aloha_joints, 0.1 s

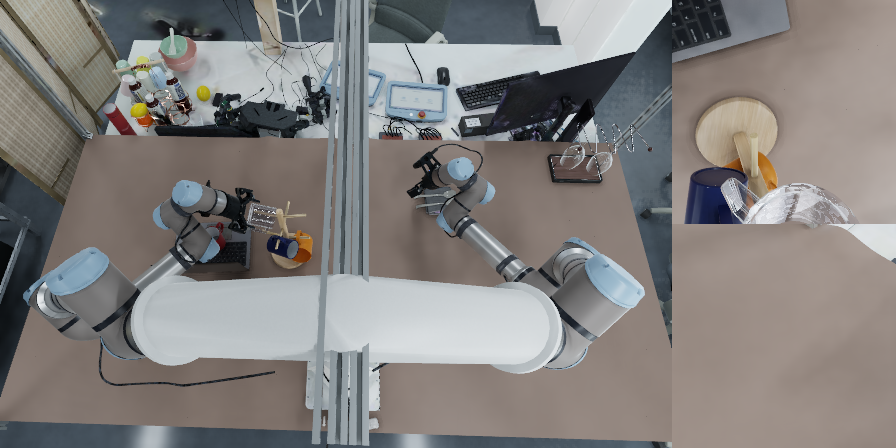R joints 56 -57 70 -41 124 18, 690 -282 118, 27 36 -89, 71 -70 -6, 88. L joints -57 -98 -114 -129 -133 -148, 476 309 281, 19 -49 -85, 95 -14 29, 88. Camera -171 -4 1634, 41 2 -91, 2 -100 -1
[-1.001, -1.717, -1.990, -2.254, -2.329, -2.587, 1.00, 0.975, -1.001, 1.224, -0.714, 2.169, 0.320, 1.00]

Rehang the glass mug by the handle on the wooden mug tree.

[-0.991, -1.721, -1.982, -2.263, -2.320, -2.592, 1.00, 0.975, -1.001, 1.224, -0.714, 2.169, 0.320, 1.00]
